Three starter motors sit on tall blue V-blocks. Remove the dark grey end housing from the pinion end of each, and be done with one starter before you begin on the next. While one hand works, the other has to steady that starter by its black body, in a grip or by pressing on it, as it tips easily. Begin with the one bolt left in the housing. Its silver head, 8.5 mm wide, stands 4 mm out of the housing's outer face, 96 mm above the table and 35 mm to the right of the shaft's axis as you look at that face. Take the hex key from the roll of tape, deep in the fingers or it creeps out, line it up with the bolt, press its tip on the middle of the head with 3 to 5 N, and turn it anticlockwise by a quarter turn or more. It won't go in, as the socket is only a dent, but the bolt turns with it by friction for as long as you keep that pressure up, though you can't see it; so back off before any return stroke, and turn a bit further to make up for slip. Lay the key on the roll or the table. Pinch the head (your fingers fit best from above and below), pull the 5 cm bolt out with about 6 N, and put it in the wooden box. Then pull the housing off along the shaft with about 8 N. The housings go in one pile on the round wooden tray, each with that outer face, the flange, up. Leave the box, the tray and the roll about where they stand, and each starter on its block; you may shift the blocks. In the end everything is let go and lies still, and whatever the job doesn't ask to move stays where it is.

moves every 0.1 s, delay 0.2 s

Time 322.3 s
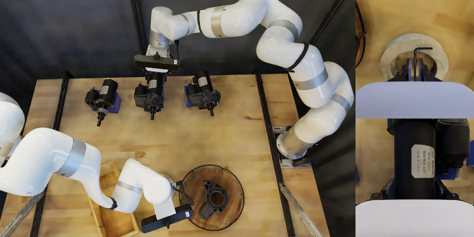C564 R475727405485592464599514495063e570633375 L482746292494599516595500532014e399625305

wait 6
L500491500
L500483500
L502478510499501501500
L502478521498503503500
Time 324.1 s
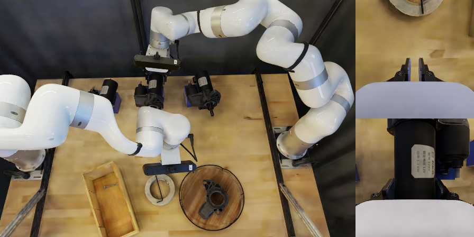C564 R475727405485592464599514495063e570633375 L480731333470595505595529511014e403625324

L504491554496505508500
L505492547496505506500
L504495532497504505500
L504498522499501503500
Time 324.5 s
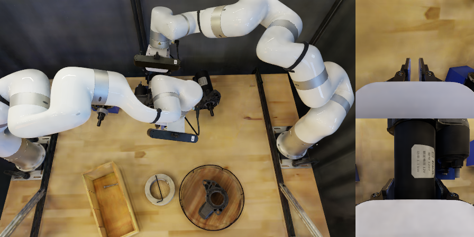C564 R475727405485592464599514495063e570633375 L480727356458591502591542499014e409633333

L503500509
L502500504
hold
hold
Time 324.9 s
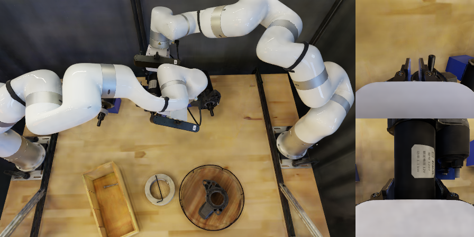C564 R475727405485592464599514495063e570633375 L481726362456590501590544498014e412639337

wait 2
L500500506
L500500512499501500500
L500500514
L500500512
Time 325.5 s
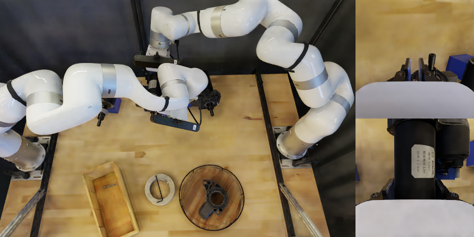C564 R475727405485592464599514495063e570633375 L481726364456590501590544497014e413639337

L500500506
L500500503
L500500502501500500485
L500500502501500500485
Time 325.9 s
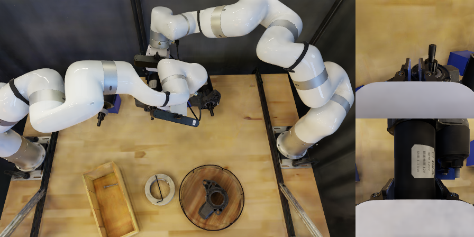C564 R475727405485592464599514495063e570633375 L481726367456590501590544497014e413640339

L500500502500500500493
L500500502500500499494
L500500502500500499494
hold
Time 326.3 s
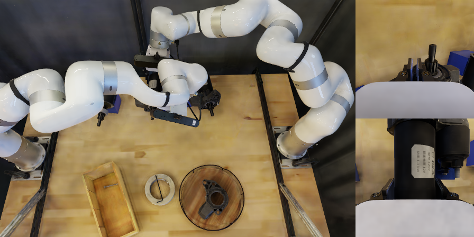C564 R475727405485592464599514495063e570633375 L481726367456590501590544496007e413640339

hold
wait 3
L499500493
L499500485
L498499474
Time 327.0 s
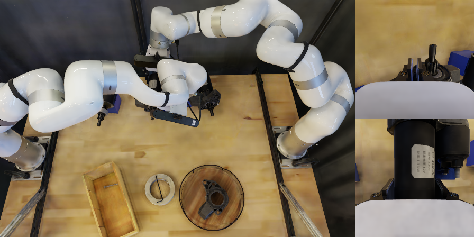C564 R475727405485592464599514495063e570633375 L481726367457590501590543497007e412639338

L498500468
L496497463499502501494
L494495459
L490489449498506501494
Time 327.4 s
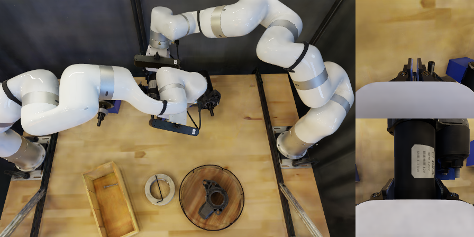C564 R475727405485592464599514495063e570633375 L480726355456590501590544497007e410635334

L485484443497509502494
L483482440497510502494
L482482440497511503494
L478484445496513504494
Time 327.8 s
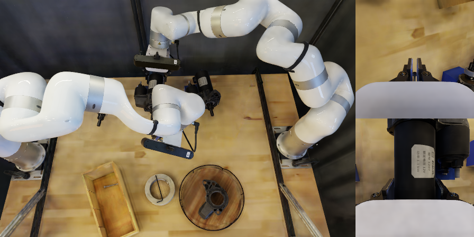C564 R475727405485592464599514495063e570633375 L475721332454589503588546486007e406629327

L475486450495515504494
L467488457494518505494
L462490461493521505494
L455492467493524506494
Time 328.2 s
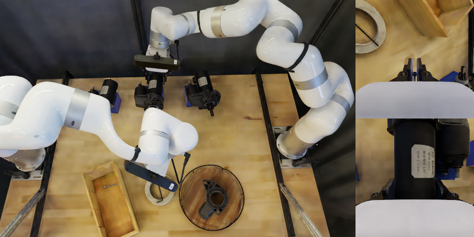C564 R475727405485592464599514495063e570633375 L464715312450586508579549463007e400622321

L450493471493527507494
L447495475492529508494
L445496478491530509494
L451497482493525507494
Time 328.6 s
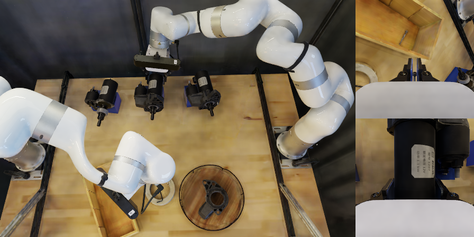C564 R475727405485592464599514495063e570633375 L444712300446582519552550430007e390614318

L459497485495521505494
L471498490497515504494
L480498492498510503494
L490499497499505501494
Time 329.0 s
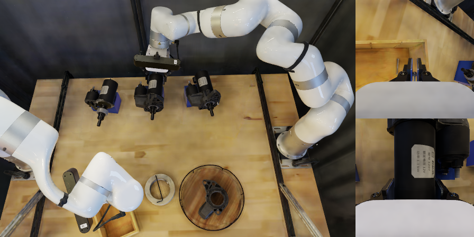C564 R475727405485592464599514495063e570633375 L427711293446579529522546414007e381609317

L497499498
hold
hold
hold
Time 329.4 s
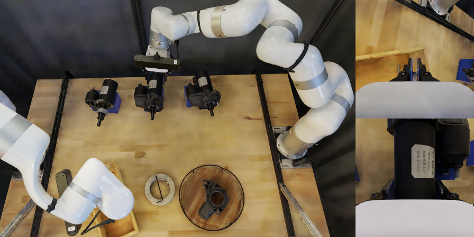C564 R475727405485592464599514495063e570633375 L425712293447579530519545413007e380609316

L500509499
L501517499
L498531500
L498541500
L496546502
L497546502
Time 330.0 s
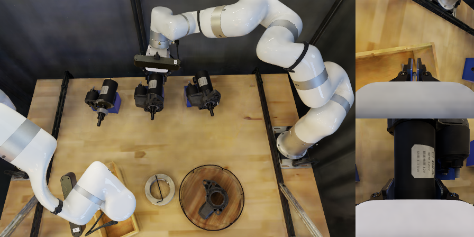C564 R475727405485592464599514495063e570633375 L426725292448580530519545413007e385612315

L496535501
L496525501
L498512500500500501514
L498504501500500502513
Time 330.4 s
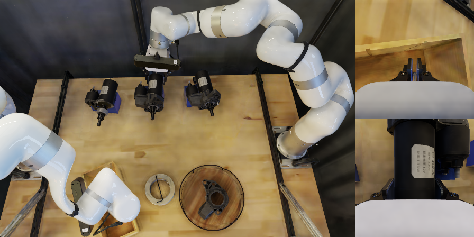C564 R475727405485592464599514495063e570633375 L426738292448580530519545413007e391615314

L500501500500500501510
hold
hold
hold
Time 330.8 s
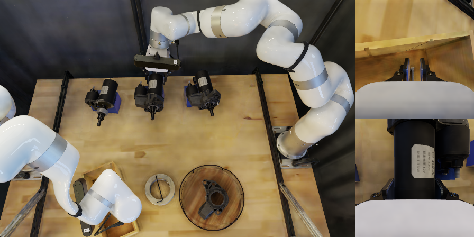C564 R475727405485592464599514495063e570633375 L425739292446579530518546413018e392616314

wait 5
L500491500
L500483500
L502468499
L502456499
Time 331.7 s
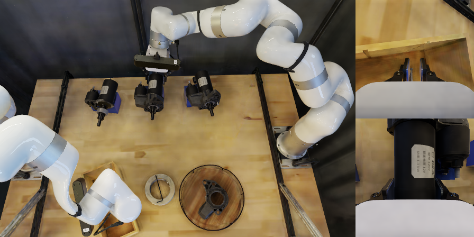C564 R475727405485592464599514495063e570633375 L425734293445578531517546413018e389614314

L507454501500499497500
L509458503501498496500
L518470512505494492540
L528482520508490489540
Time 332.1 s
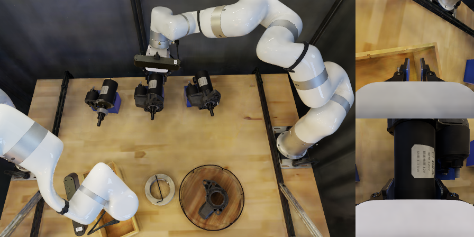C564 R475727405485592464599514495063e570633375 L426718294446579531519547414018e384611316

L537488530510487486540
L544490535512484483525
L545490538513483482514
L546491539514483482505
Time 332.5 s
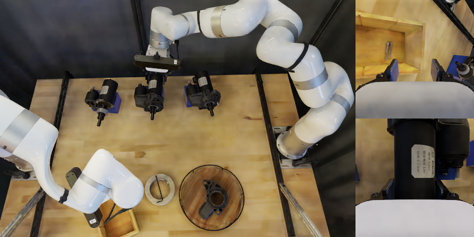C564 R475727405485592464599514495063e570633375 L441712305457584534546553429068e382610318

L545491541513483483500
L544492542512483484500
L541493545512484484500
L538494547512485485500
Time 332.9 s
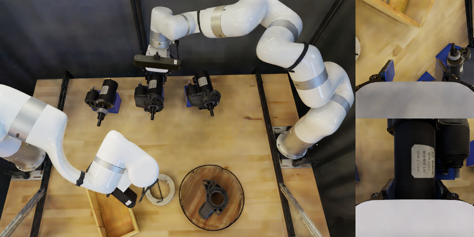C564 R475727405485592464599514495063e570633375 L460708322470585543575549456073e385611319

L531495550511486487500
L528496551510488488500
L520498554508490490500
L515500556506491492500
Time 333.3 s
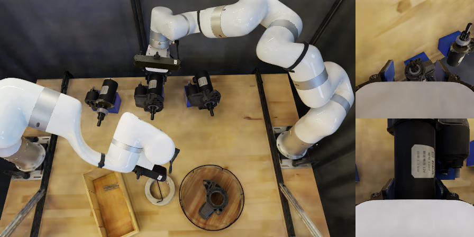C564 R475727405485592464599514495063e570633375 L476706346479582553592535482073e390614321

L510500553505492494500
L508500547505494495500
L505500533504496496500
L503501522502497497500
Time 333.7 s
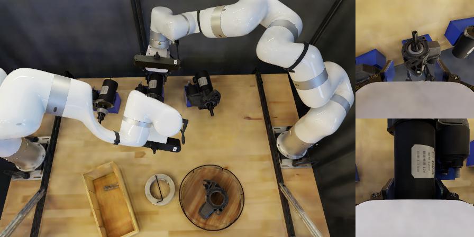C564 R475727405485592464599514495063e570633375 L480705367481580557596527495073e393616324

L502501510
L500500503
hold
hold
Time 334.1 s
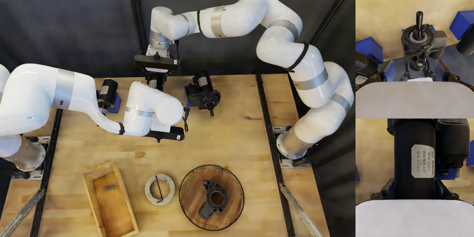C564 R475727405485592464599514495063e570633375 L481706371481580558597525497073e393616326

L499504503
L498509507
L495514511
L494517513
L494515512
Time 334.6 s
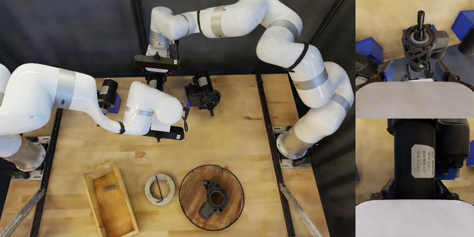C564 R475727405485592464599514495063e570633375 L480709373482580558597524496073e394616326

L495513510
L498507505501500501460
L498503501501500501460
L500500500500500500460
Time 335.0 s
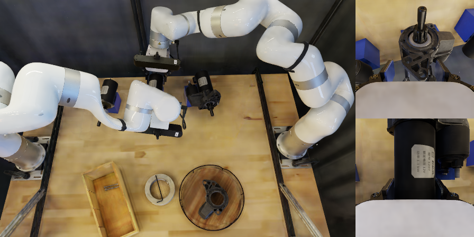C564 R475727405485592464599514495063e570633375 L479714377481579558597525497063e395617327

L500500500500500500460
L500500500500500500460
L500500500500500500460
hold
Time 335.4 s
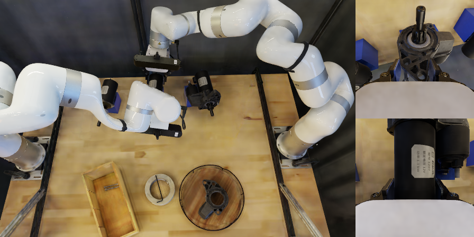C564 R475727405485592464599514495063e570633374 L479714377481579558597525497051e395617327

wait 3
L500500492
L500500484
L499500475
R501500503 L500500471
R501500504 L500499463
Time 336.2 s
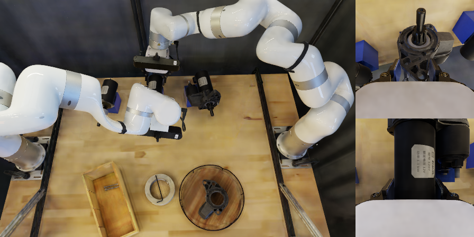C564 R475727403486592463599514496063e570633374 L478714372480579558597525498051e395617326

R501500504 L498499461
R501500504 L500499460
R501500503 L500499463
R501500503 L506495471494498497490
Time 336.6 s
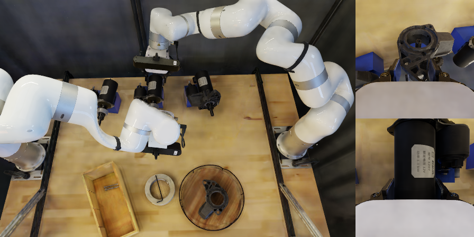C564 R475727403486592463599514496063e570633374 L478714356481579558597526497051e394617322

R501500503 L512492476489496495490
R501500503 L520482477483492492490
R501500503 L525478471478489490490
R501500503 L530474469476488487490
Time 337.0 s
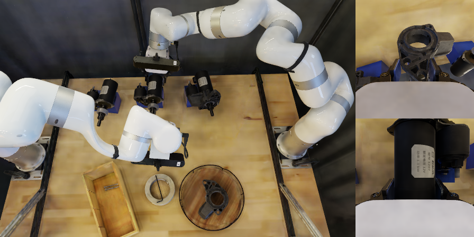C564 R475727403486592463599514496063e570633374 L481712343482589543598520501051e393616322

R501500503 L532475466474487487490
R501500503 L532480465474487487490
R501500503 L533487465474488487490
R501500503 L532497463474488489490
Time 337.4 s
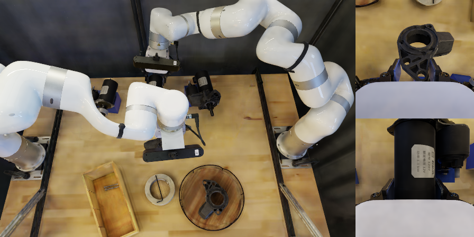C564 R475727403486592463599514496063e570633374 L495702329496600502599503517051e393616327

R501500503 L533503463474487489490
R501500503 L532513462474488489490
R501500503 L532520461474488489490
R501500503 L531526460474489490490
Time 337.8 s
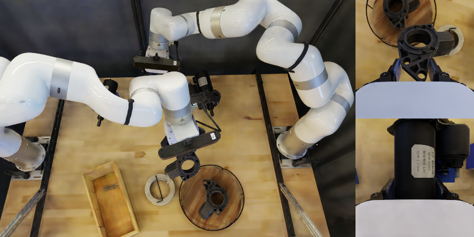C564 R475727403486592463599514496063e570633374 L513702312522589460592495539051e396619333

R501500503 L530529460475489491490
R501500503 L525526464479491493490
R501500503 L519522467482493494490
R501500503 L514513477487495496490
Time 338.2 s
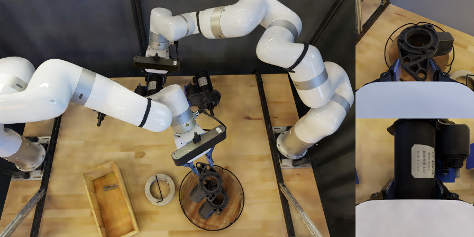C564 R475727403486592463599514496063e570633374 L524712300541569440584497554051e402625337

R501500503 L509509483491498498490
R501500503 L506502491495499498490
R501500503 L501501497
R501500503
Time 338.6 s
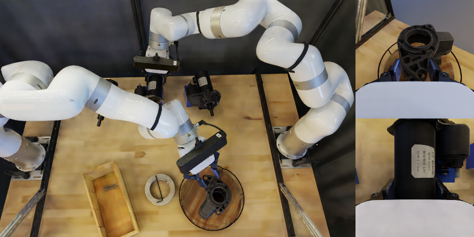C564 R475727403486592463599514496063e570633374 L529716294547558433581501558051e406631341

R501500503
R501500503
R501500503
R501500503
R501500503
R501500503
R501500503
R501500503
R501500503
R501500503
R501500503 L502505501500502500490
R501500503 L503511502500504499490
R501500503 L503515504
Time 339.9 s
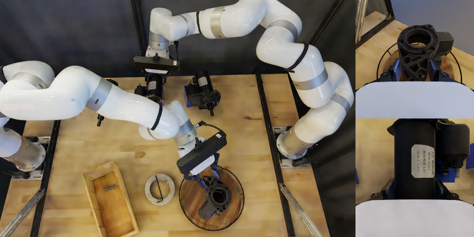C564 R475727403486592463599514496063e570633374 L529716293546557432582501557051e407632341

R501500503 L501516502
R501500503 L500514501
R501500503 L500513500
R501500503500500500519 L500507500500500501524
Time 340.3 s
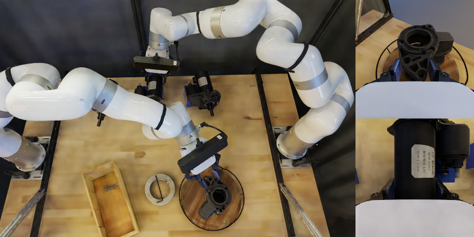C564 R475727403486592463599514496063e570633374 L530722294546557432583500555051e409635342

R501500503500500500519 L500502499500500501524
R500500503500501500516 L500500499500501500520
R498500497500500500505 L499502500500501500506
R499500496 L500503501
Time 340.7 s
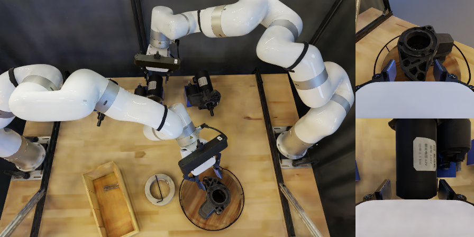C564 R475727406485592464599514495080e570633375 L530723294545557431584501555073e410637342

R500500498 L499503501
hold
hold
hold
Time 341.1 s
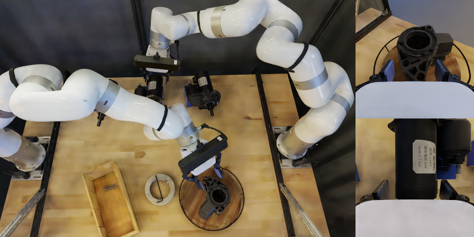C564 R475727405485592463599514495081e570632375 L530723294545557431584500555073e409636343

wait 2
R501491503 L497494506
R503482507 L493489512
R507467512502499500460 L484481522502500499508
R513457513504499500460 L474478527503500499508
R524455503509497501460 L461481531505501499506
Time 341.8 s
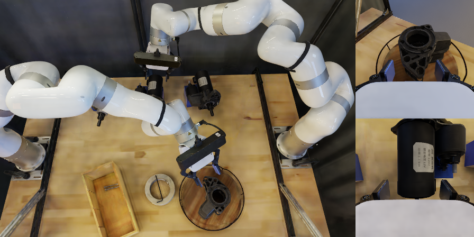C564 R477720406487592463599513497070e573629373 L526720299545558432584500555075e405631344

R536459491513495500465 L451487531507502499500
R543462480514494499477 L447490532508502499500
R544463480515494499489 L446489532509502499500
R543468478514495499500 L446489533509501499500
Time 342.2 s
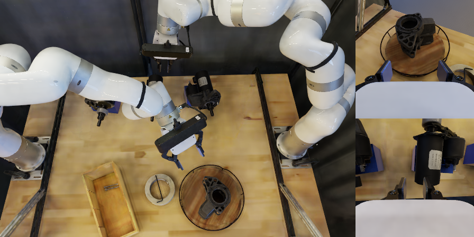C564 R490703405488597479599513506019e585616363 L508714314545563436585493553080e391618345

R540472476512496499500 L447489534509501499500
R534483471508497499500 L448490536509501499500
R526491467504498500500 L448489537509501498500
R519504462500499500500 L451489539509501499500
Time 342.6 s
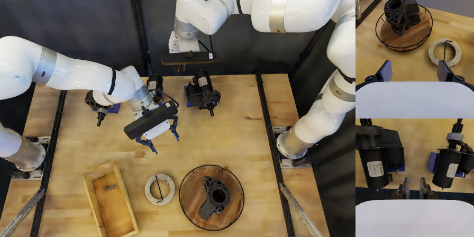C564 R506691396490599496599511513017e602605348 L485710328544570443586485549080e374607339

R513512461497501500500 L453488542509501499500
R507520462494502499500 L461486544509501498500
R501522465492502500500 L468485544508500498500
R500519474494502500500 L483485540506500499500
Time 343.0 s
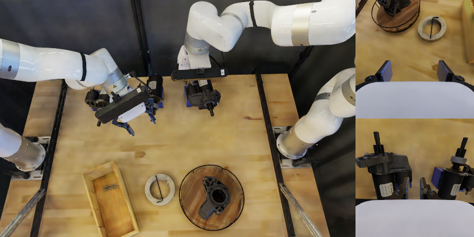C564 R511695380489599493599511512017e610603341 L465705345544576451587478544080e361602331

R500515483496502499500 L494486539505500499500
R498513485496501500500 L504488529503500498500
R497514485496501500500 L509491521
R495520477494502499500 L511494513501500500500
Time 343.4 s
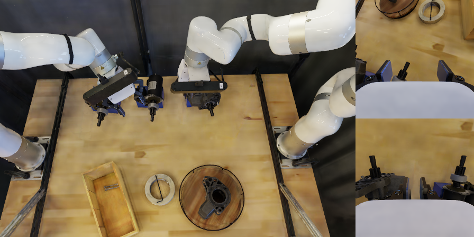C564 R510701371488598485599513508017e610603341 L461700360545578457587473542080e357602330

R492526468493503500500 L511496512
R488531461495501499500 L517495517502500500500
R485533457497500499500 L524495523503500499500
R480530456502498499500 L535498531505501498500
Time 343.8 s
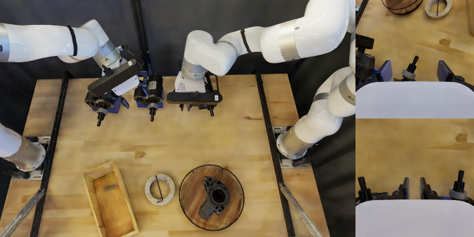C564 R504712356487597478599514503017e604604342 L467697367545579459587472541080e363603336

R479528458505497498500 L543502536506502499500
R473522459510494499500 L548507539508502498500
R471519462514493498500 L550512540510502498500
R464515460518491499500 L549517537510502498500
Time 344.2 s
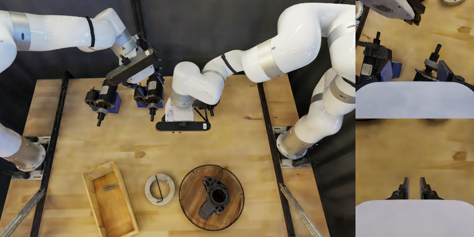C564 R494722339489599490599512510017e592608342 L485699383546583468587466535080e374609346

R459514462523490499500 L550519537511502498500
R461512465521491498500 L548522537511502498500
R464510471518492499500 L549522537511503497500
R473507482512495500500 L543522534510502498500
